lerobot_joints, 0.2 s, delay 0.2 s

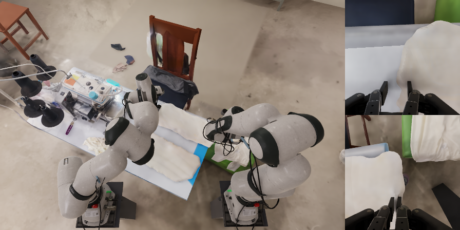R joints -1 2 20 -166 30 171 22, 345 -300 57, 6 11 -99, -54 -83 -12, 9. L joints 106 -56 -126 -105 -64 123 40, 546 107 19, -7 -10 -99, -47 -87 12, 38. Camera -145 -40 1288, 46 1 -89, -1 -100 -2
{"right_j1.pos": -1.0, "right_j2.pos": 1.5, "right_j3.pos": 19.8, "right_j4.pos": -165.7, "right_j5.pos": 29.7, "right_j6.pos": 171.2, "right_j7.pos": 22.2, "right_grip.pos": 10, "left_j1.pos": 106.1, "left_j2.pos": -56.1, "left_j3.pos": -126.3, "left_j4.pos": -104.6, "left_j5.pos": -64.5, "left_j6.pos": 123.2, "left_j7.pos": 39.8, "left_grip.pos": 43}

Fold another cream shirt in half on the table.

{"right_j1.pos": -1.0, "right_j2.pos": 1.5, "right_j3.pos": 19.8, "right_j4.pos": -165.7, "right_j5.pos": 29.7, "right_j6.pos": 171.2, "right_j7.pos": 22.2, "right_grip.pos": 0, "left_j1.pos": 106.3, "left_j2.pos": -56.4, "left_j3.pos": -126.5, "left_j4.pos": -104.5, "left_j5.pos": -64.8, "left_j6.pos": 123.3, "left_j7.pos": 40.0, "left_grip.pos": 0}
